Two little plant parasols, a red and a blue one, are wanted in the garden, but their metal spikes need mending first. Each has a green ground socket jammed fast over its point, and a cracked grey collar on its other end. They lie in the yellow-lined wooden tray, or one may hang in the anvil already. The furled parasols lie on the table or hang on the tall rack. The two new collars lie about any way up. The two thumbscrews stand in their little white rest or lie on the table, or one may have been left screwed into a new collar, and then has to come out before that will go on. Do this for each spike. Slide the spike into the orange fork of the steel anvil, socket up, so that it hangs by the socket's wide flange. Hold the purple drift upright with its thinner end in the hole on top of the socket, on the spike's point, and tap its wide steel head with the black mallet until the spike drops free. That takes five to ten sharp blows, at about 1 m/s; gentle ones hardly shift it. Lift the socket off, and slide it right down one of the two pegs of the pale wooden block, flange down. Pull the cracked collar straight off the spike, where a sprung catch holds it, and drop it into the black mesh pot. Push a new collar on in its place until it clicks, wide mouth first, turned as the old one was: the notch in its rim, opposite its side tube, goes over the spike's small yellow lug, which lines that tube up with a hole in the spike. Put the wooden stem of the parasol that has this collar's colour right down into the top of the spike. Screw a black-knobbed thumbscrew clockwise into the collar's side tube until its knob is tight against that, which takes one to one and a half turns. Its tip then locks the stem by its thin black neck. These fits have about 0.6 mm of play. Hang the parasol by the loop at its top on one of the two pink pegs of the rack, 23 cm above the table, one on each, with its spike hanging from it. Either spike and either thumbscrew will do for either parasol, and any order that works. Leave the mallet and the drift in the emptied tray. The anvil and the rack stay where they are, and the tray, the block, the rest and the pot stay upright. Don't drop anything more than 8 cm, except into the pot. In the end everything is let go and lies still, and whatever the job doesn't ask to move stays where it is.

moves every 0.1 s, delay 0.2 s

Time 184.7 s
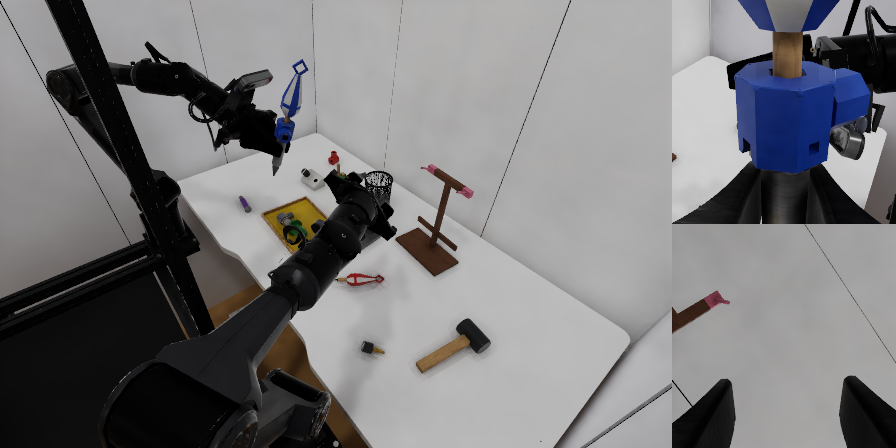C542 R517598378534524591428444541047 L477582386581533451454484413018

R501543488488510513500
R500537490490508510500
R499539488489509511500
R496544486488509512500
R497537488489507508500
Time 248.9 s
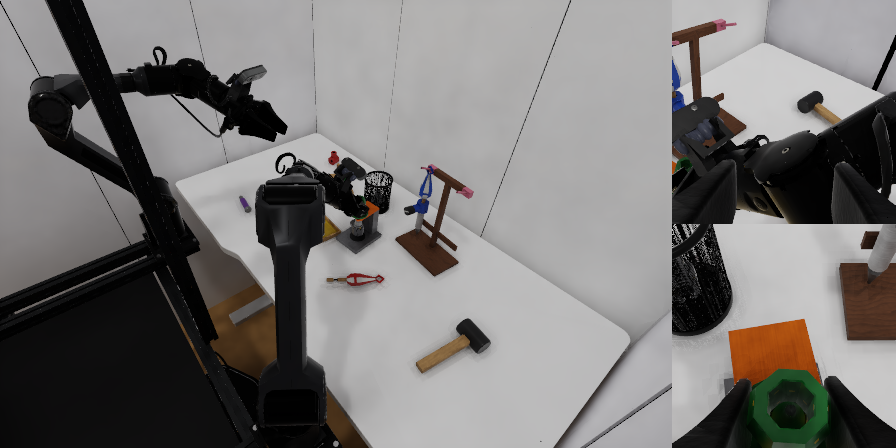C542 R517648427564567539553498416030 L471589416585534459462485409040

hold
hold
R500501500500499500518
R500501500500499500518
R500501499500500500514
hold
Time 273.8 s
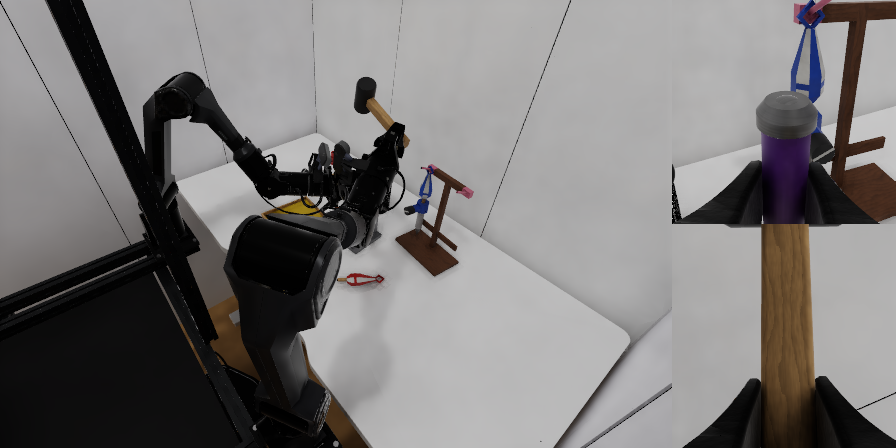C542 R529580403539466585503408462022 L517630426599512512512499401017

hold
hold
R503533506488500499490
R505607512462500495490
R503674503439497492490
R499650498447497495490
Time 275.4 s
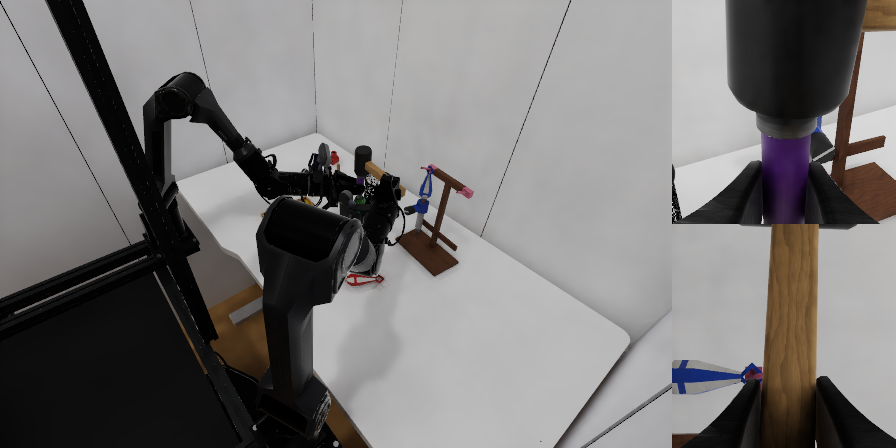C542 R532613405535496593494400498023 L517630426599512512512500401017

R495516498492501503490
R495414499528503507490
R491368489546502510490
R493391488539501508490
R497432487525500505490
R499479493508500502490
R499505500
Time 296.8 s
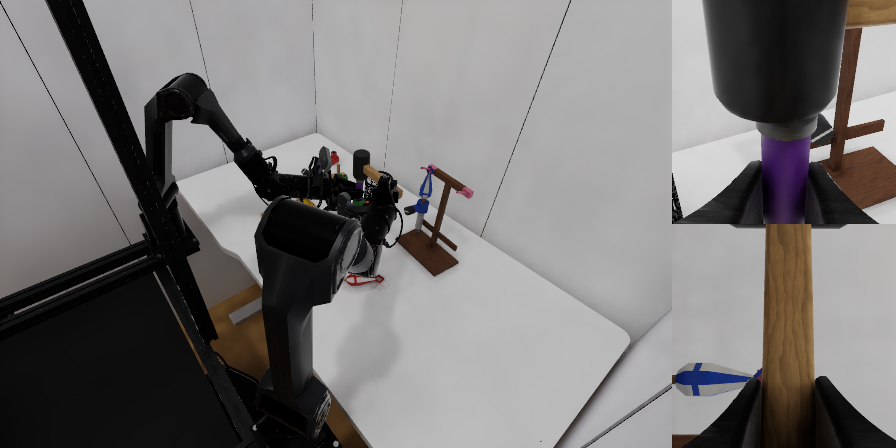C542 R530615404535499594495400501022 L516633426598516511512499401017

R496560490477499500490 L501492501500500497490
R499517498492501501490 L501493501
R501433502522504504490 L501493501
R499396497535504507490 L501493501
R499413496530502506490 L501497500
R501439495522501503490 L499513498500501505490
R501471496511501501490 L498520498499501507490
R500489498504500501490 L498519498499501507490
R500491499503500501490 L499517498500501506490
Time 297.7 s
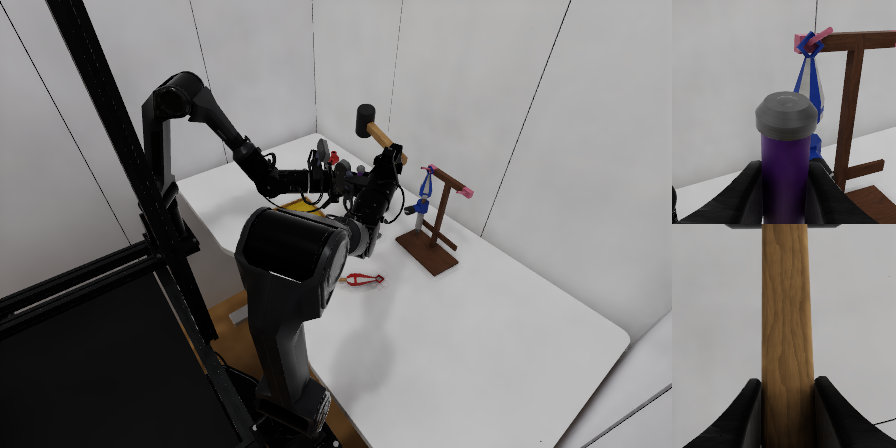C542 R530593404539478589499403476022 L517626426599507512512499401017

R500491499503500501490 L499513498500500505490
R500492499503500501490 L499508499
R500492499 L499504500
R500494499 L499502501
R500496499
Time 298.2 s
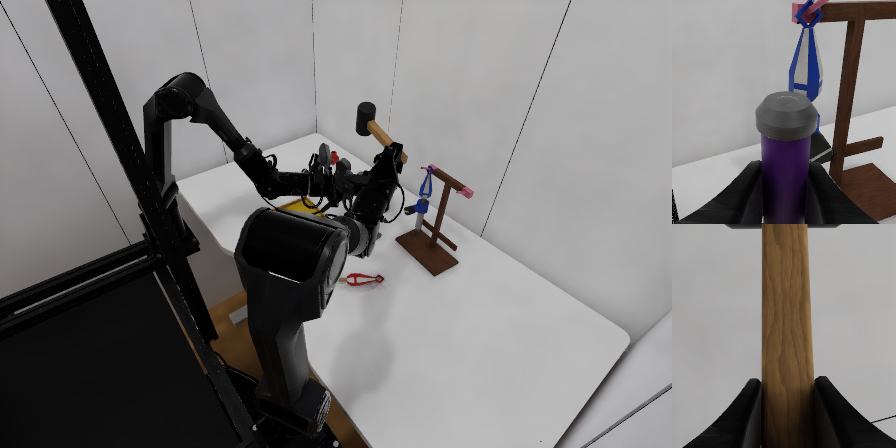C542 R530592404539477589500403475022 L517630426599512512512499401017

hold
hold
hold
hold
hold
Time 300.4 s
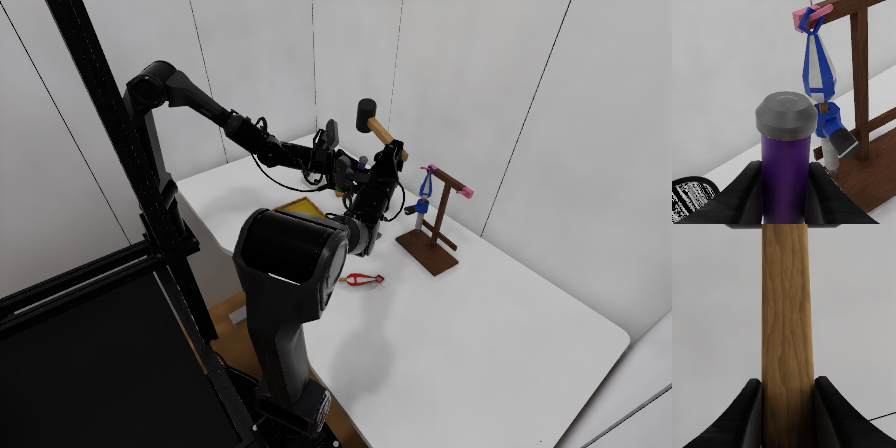C542 R530591404539475589501404473022 L516622430595531509503521402017

L488509503512508513490
L486510505512508514490
L485511506512508514490
L483513508512508515490
L481514509513509516490
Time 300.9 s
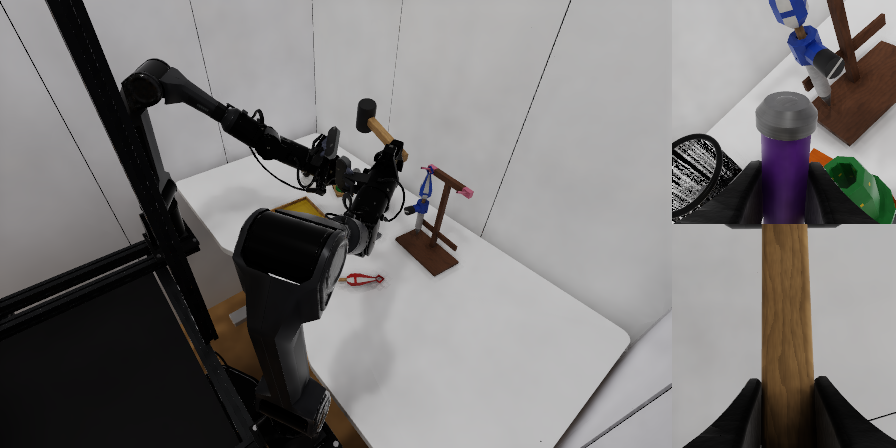C542 R530591404539475589501404473022 L510629431586550505485536408017

L480514511512509516490
L480514513512508515490
L480515516511508516490
L479517518510507517490
L478519521511508519490
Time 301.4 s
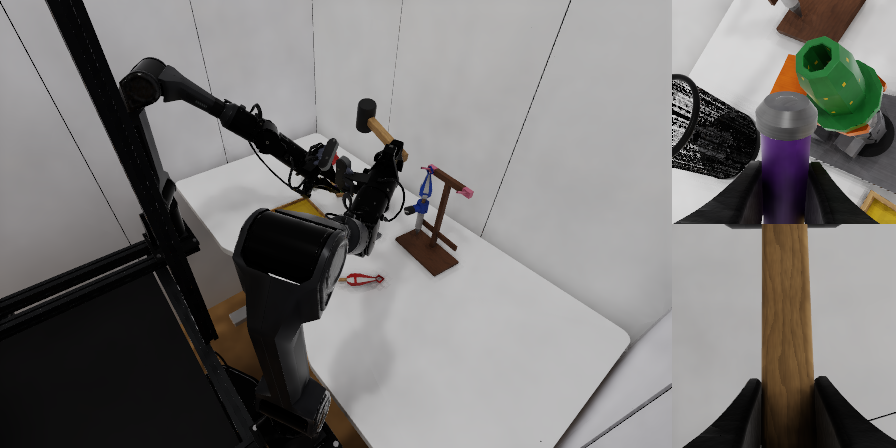C542 R530591404539475589501404473022 L502639434572569505464543417017

L479521522510509519490
L481523524509509520490
L482524525509510521490
L484524525508511521490
L485524524507511521490
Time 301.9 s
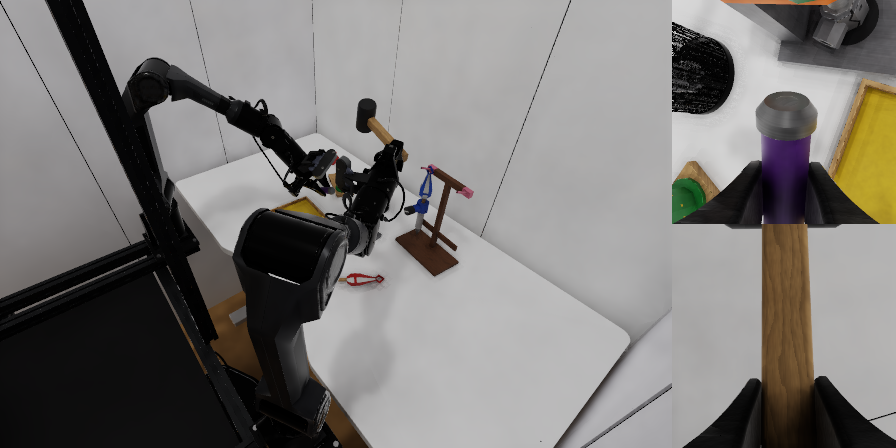C542 R530591404539475589501404473022 L493648443553585507444541428017

L487521520505512520490
L487519516504512519490
L487516512504512518490
L486514509504512518490
L484511508504512518490
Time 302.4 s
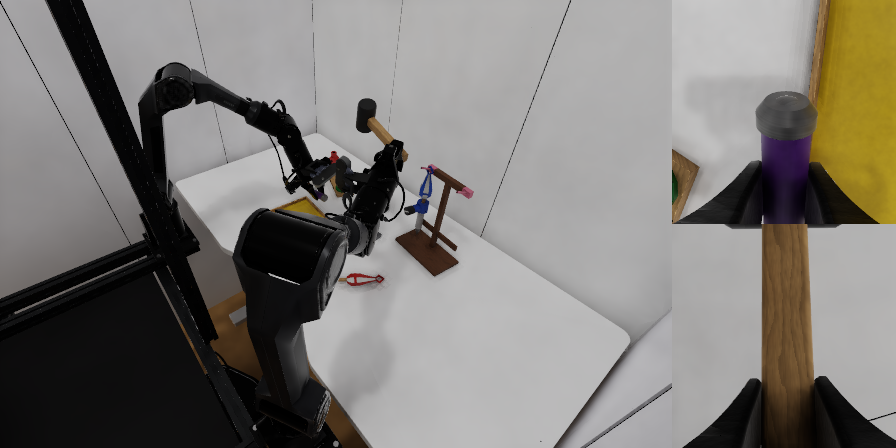C542 R530591404539475589501404473022 L487658450529595507424528442017

L482509507504512519490
L480509506505513520490
L478510506505513521490
L482513504504510516490
L489514502503506510490
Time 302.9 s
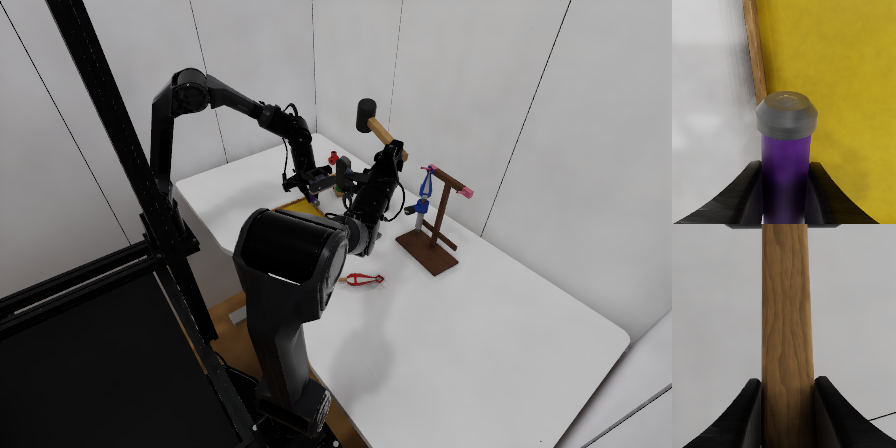C542 R530591404539475589501404473022 L481663453507599508411510456017

L494510501502503505490
L497509500501502503490
L497509500501501503490
L497510500
L498509500
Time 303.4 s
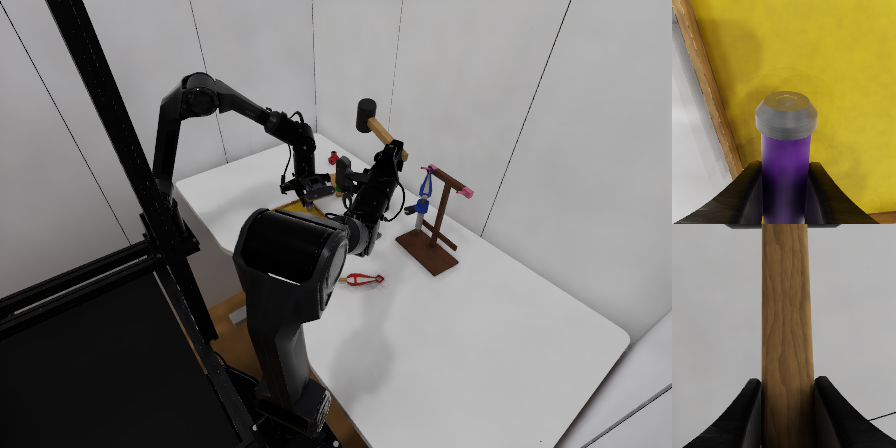C542 R530591404539475589501404473022 L478668454497599510407501462017

L498508500
L498507500
L498508499
L498508500
L498505500
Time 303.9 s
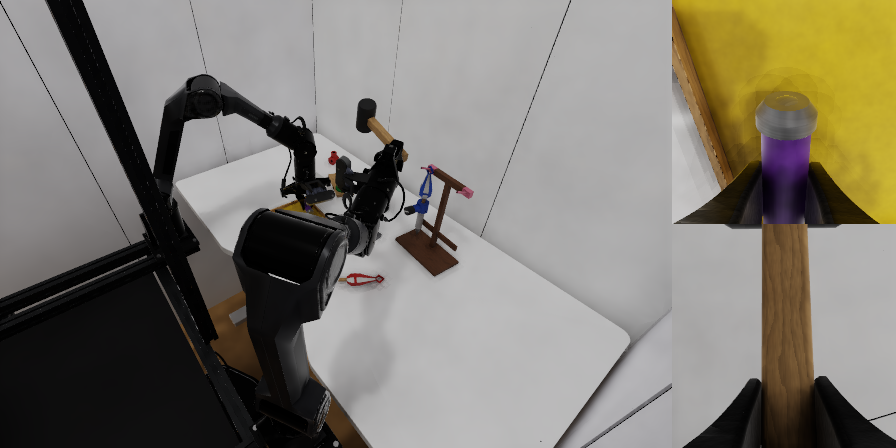C542 R530591404539475589501404473022 L478671454496599510407500463017

L498503500
L498501500
L498501500
L498501500
L498501500
L498501499
hold
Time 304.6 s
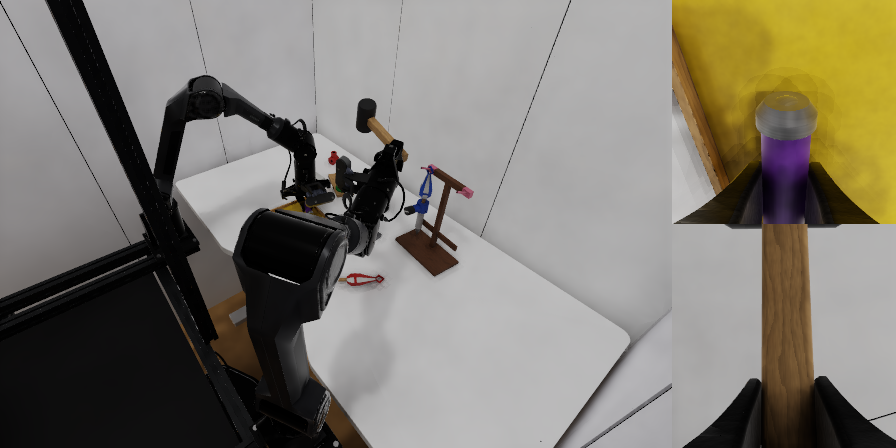C542 R530591404539475589501404473022 L478672454496599511407500463017

hold
hold
hold
L500500500500500500516
L500500500500500500516
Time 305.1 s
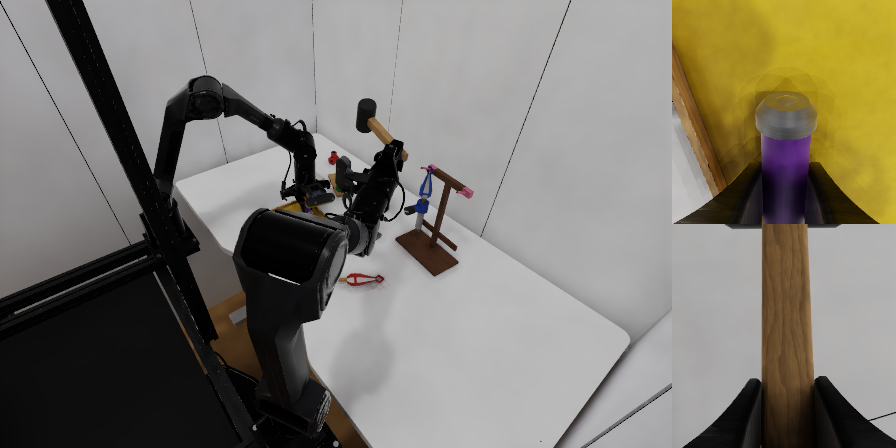C542 R530591404539475589501404473022 L477673454496599511407500463017

L500500500500500500512
hold
hold
hold
hold
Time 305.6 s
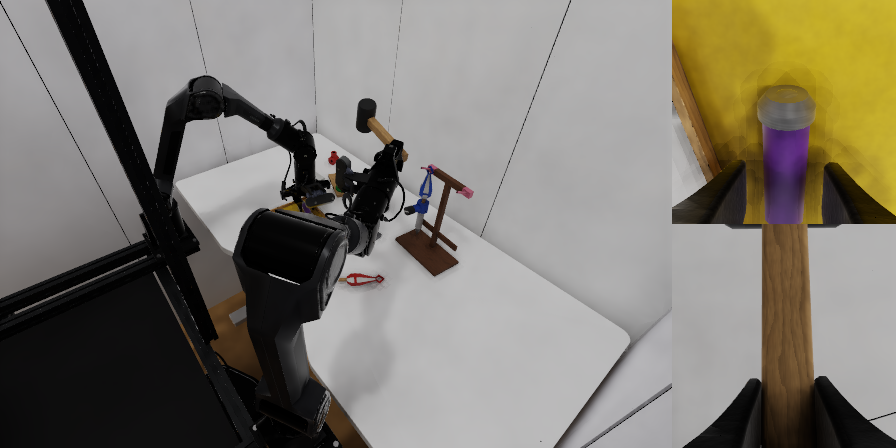C542 R530591404539475589501404473022 L477673454496599511407500463032

R492513505494500503490 L501495499
R485525509488500507490 L501489498
R486526509488500507490 L501489499
R485531510487499508490 L501475500
R483533510486498510490 L501462501500499498500
R483531509488498509490 L501461501
R480533510487497511490 L497462510500497498500
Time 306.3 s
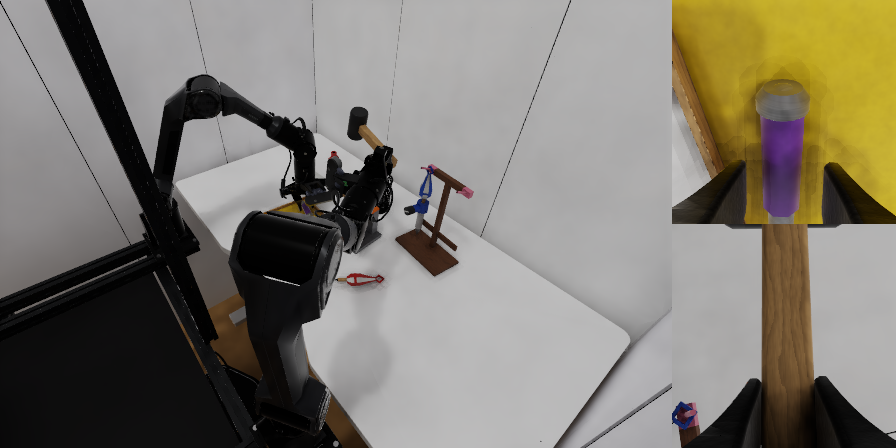C542 R525597407540487591509402482022 L477669454495599512407500463032

R478532511488497512490 L493464518501495499500
R480530511489497511490 L492469520501495499500
R478531512489496513490 L489474525500492499500
R476533512488496515490 L486479530499491499500
R476533511488496516490 L482489535497489499500
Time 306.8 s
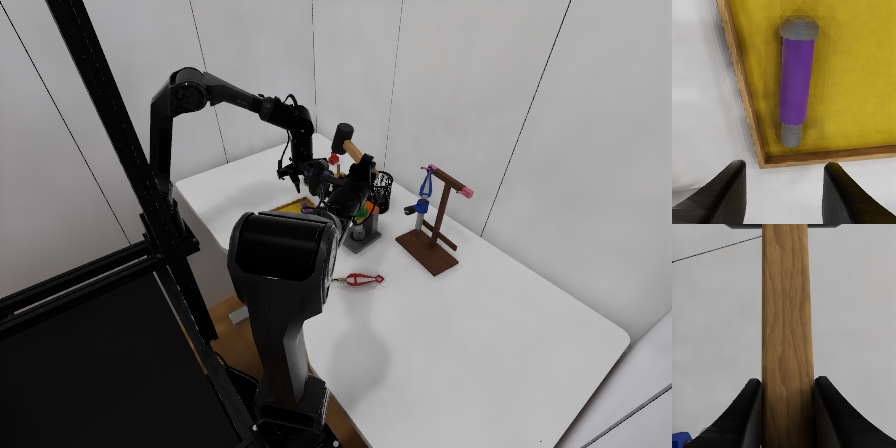C542 R518606410538504593524403494022 L476657458496599514409502459032

R477533510489497515490 L480497537496489499500
R479531508490497514490 L479502537495490500500
R477533507488497516490 L481510533493489497500
R474536507486497517490 L482517530491487495500
R472540504484497518490 L489514519493490495500
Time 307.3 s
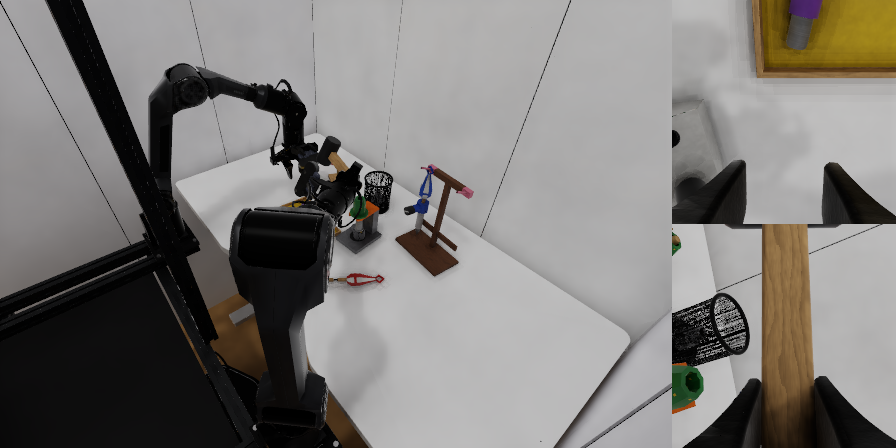C542 R509617414531523592544410508022 L468654473495599510416501445032

R473544500482497518490 L495510510495494496500
R476545497480496515490 L499505503498497497500
R477544494479494514490 L501502501
R477542494480492512490
R476540494480490512490
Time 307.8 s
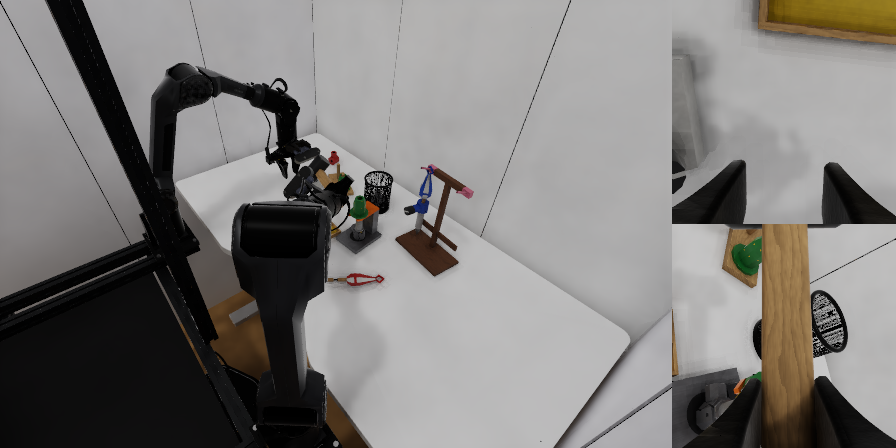C542 R500631414522546586564427523022 L464658479497600502423500437032

R474539498481488513490
R474538500481487514490
R473535505483487516490
R473532508485487517490
R472530512487489519490
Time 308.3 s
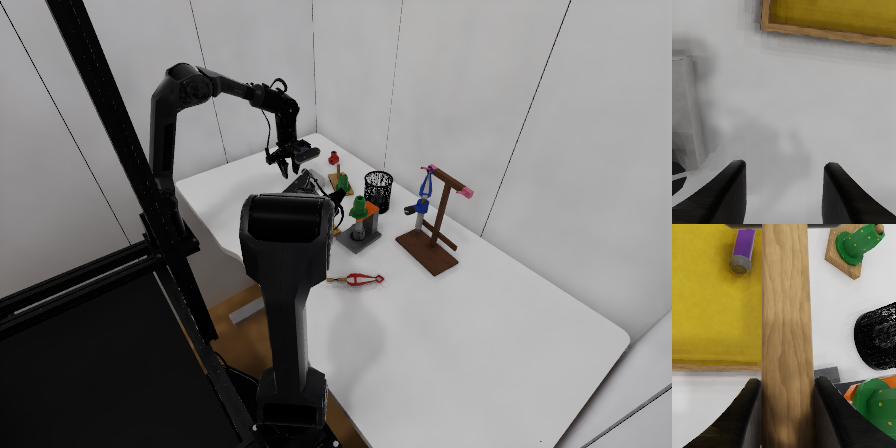C542 R492642414506565576572444542022 L464659479498600502423500436032

R471529515488490521490
R471527515489491521490
R473525512489491519490
R475521508491491517490
R480515501493493513490
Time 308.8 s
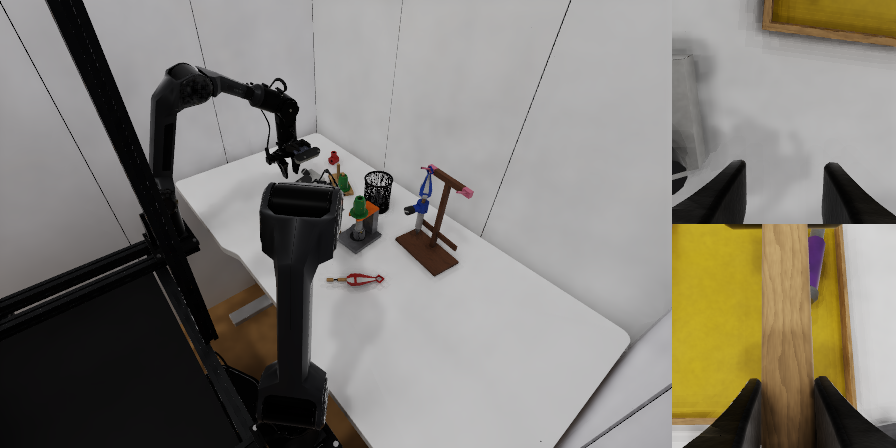C542 R484654423482574565579471555022 L464659479499600502423500436032

R482513499493493511490
R483512499494494511490
R483511499494494511490
R484511498494493510490
R483510497494493510490
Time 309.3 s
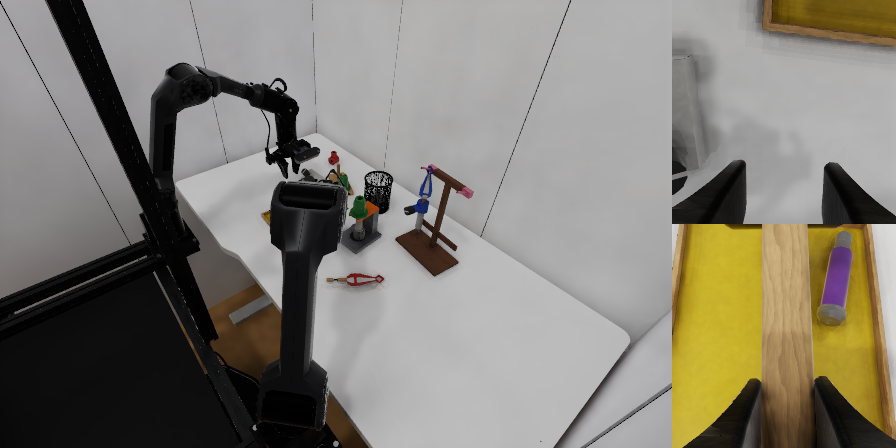C542 R481659427472574561581484556022 L464659479499600502423500436032

R483509497494493510490
R484509496494493509490
R485508495495493508490
R486507492496493506490
R487505491497493505490
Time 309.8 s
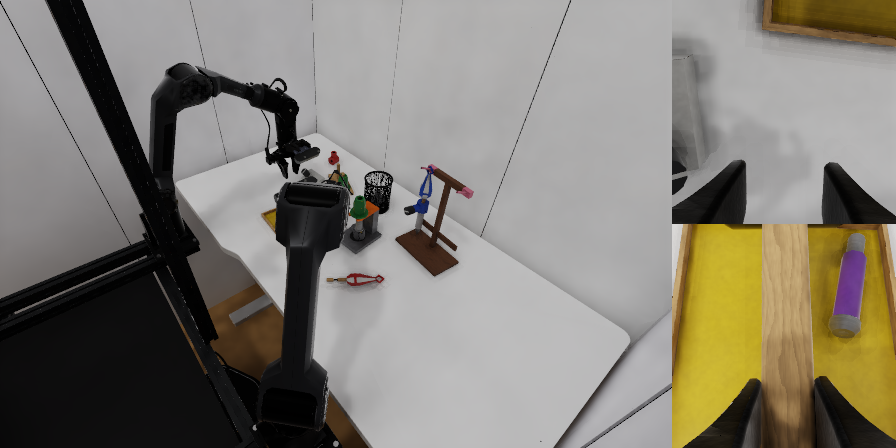C542 R479661430466574558582493557022 L464659479499600502423500436032

R488504491497493505490
R488504491497493505490
R488503490497493504490
R487503491497493504490
R488502492497494504490
R491502493498495503490
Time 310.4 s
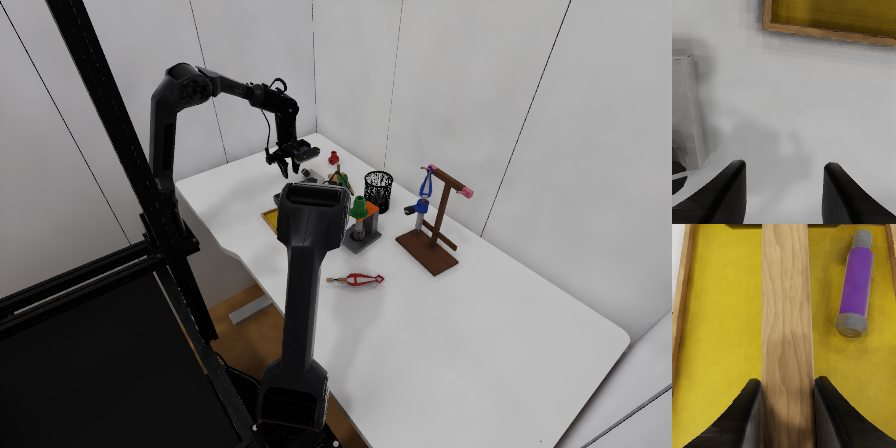C542 R479662430464574557582495557022 L464659479499600502423500436032

R495501496499497502490
R498500498
hold
hold
hold
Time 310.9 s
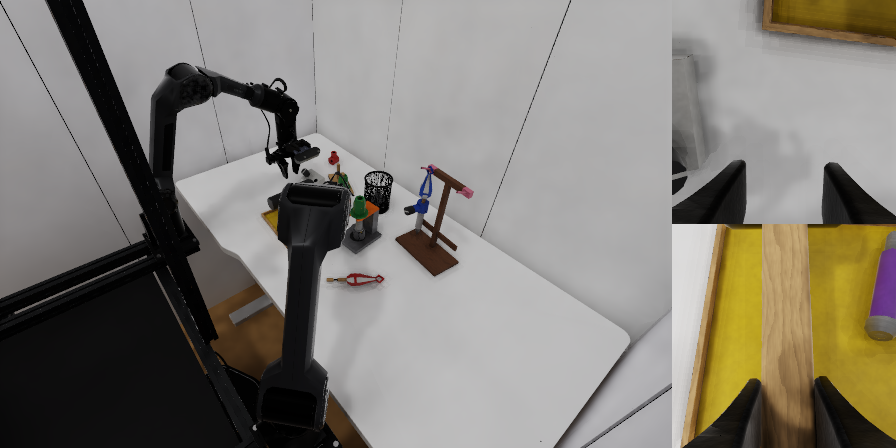C542 R476663428459574554579499561022 L464659479499600502423500436032

hold
R500508500
R500515500
R500518500
R501518499
R502516499
R503515499
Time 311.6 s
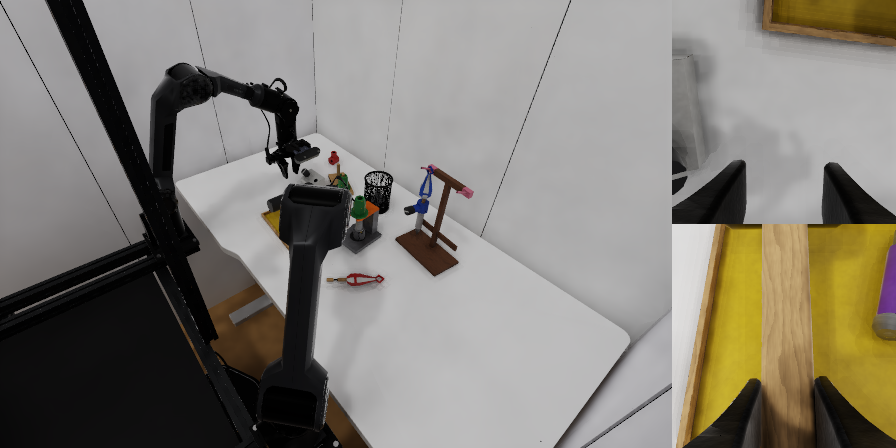C542 R475666428458573554579500562022 L464659479499600502423500436032

R503514499
R503513498
R503513498
R502512497
R502509497
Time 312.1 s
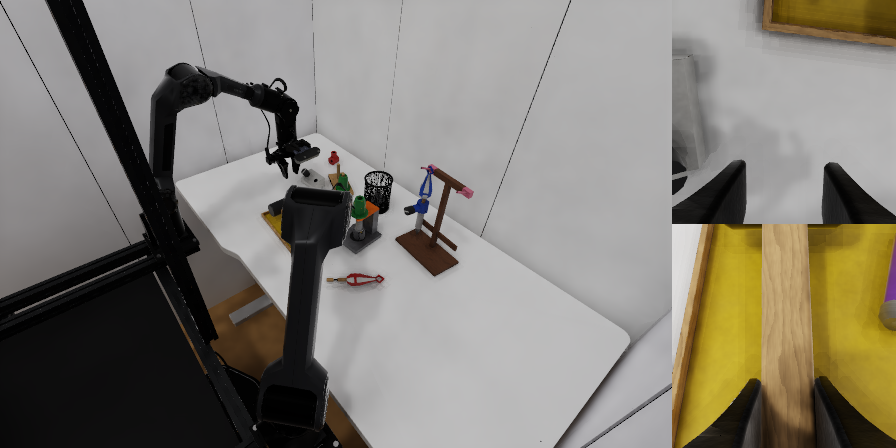C542 R476670429458573554579499562022 L464659479499600502423500436032

R502506497
R501505497
R501504497
R501504497
R501504498
R500502498
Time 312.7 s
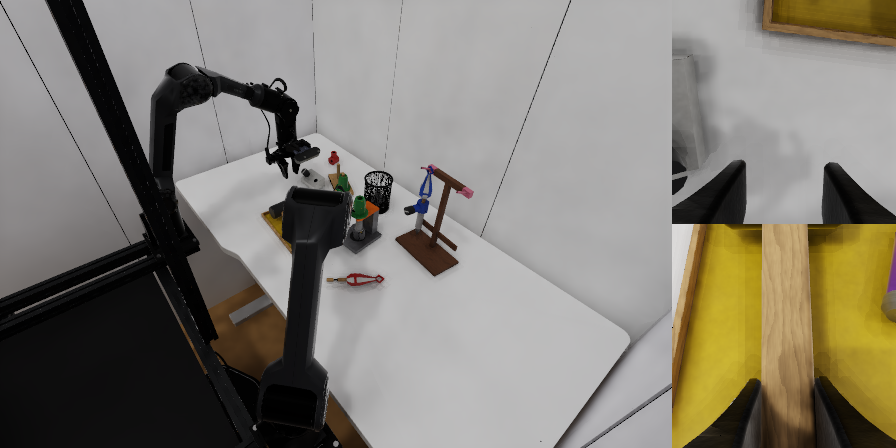C542 R476672428459573554579499561022 L464659479499600502423500436032

R500501499
hold
hold
hold
R500500500500500499516 L500500500500500500525
R500500500500500499516 L500500500500500500525
